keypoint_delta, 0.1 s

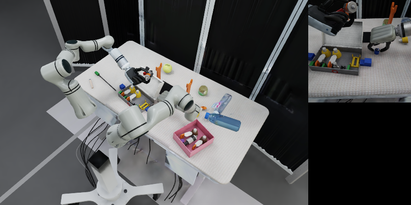R 69 1131 892, -13 98 -12, -70 0 72, 30, tips -16 96 111, -33 122 134, -29 87 77, -41 86 60, -60 81 54. L -27 922 965, 95 -30 0, 27 88 -38, 29, tips 17 94 112, 42 118 138, 36 84 80, 49 85 63, 64 81 53. Camera 1150, 0 77 64, 100 0 0

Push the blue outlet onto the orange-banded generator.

R499501498505500496499500503t500501499i500500500 L500500500492475511508526488t500500500i500500500
